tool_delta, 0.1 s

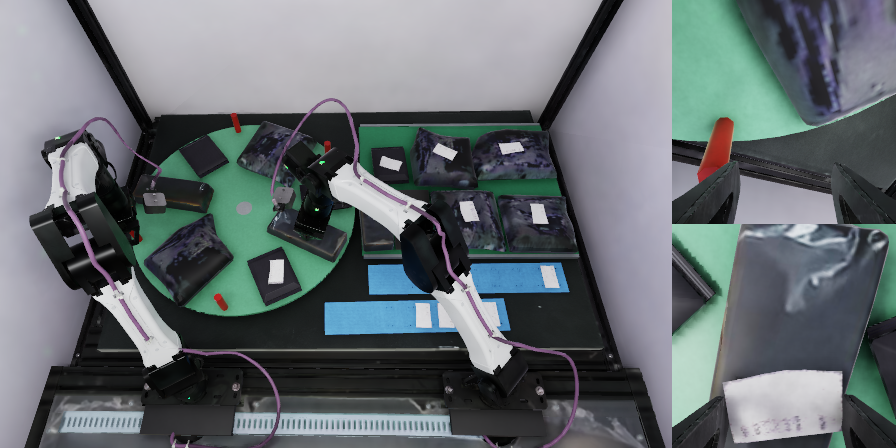R -76 886 517, -24 97 6, 24 0 97, 56. L -467 851 482, 6 99 -16, 40 -17 -90, 48. Camera 965, -2 86 51, 100 2 0

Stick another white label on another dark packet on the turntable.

R500500500500500500494 L491465488517497499501
